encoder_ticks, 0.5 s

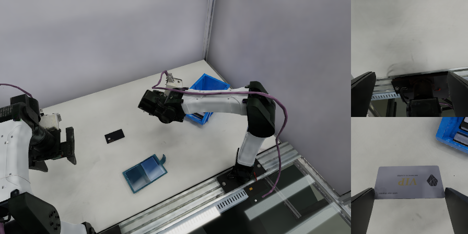R joints 46 94 75 -48 51 73, 331 -118 163, 74 -36 -58, -53 -83 -17, 85. L joints -2 85 86 -83 2 9, 247 303 200, 16 -4 -99, -17 -99 1, 87. Camera -178 82 815, 56 -26 -79, -43 -90 0
2575,3118,2899,1504,2627,2876,85,2030,3020,3031,1104,2071,2148,87

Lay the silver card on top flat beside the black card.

2657,3297,2762,2211,2616,2326,82,2030,3020,3031,1104,2071,2148,88
